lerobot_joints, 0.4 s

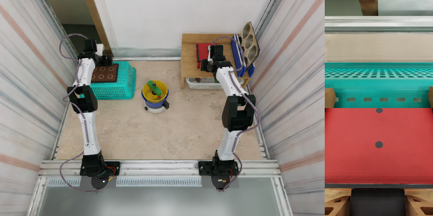R joints 4 110 96 -30 4 4, 538 -284 186, 71 -4 -70, -4 -100 1, 44. L joints 6 143 138 -45 3 3, 635 359 119, 63 1 -77, 2 -100 0, 81. Camera -168 -28 960, 48 1 -88, 0 -100 -1
{"right_j1.pos": 4.2, "right_j2.pos": 110.3, "right_j3.pos": 95.5, "right_j4.pos": -29.7, "right_j5.pos": 4.4, "right_j6.pos": 4.0, "right_grip.pos": 47, "left_j1.pos": 5.8, "left_j2.pos": 143.1, "left_j3.pos": 138.0, "left_j4.pos": -45.0, "left_j5.pos": 3.2, "left_j6.pos": 3.3, "left_grip.pos": 88}

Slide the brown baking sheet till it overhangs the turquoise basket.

{"right_j1.pos": 4.1, "right_j2.pos": 110.6, "right_j3.pos": 95.9, "right_j4.pos": -30.6, "right_j5.pos": 4.1, "right_j6.pos": 4.1, "right_grip.pos": 71, "left_j1.pos": 5.8, "left_j2.pos": 140.7, "left_j3.pos": 133.5, "left_j4.pos": -43.5, "left_j5.pos": 3.4, "left_j6.pos": 3.1, "left_grip.pos": 88}
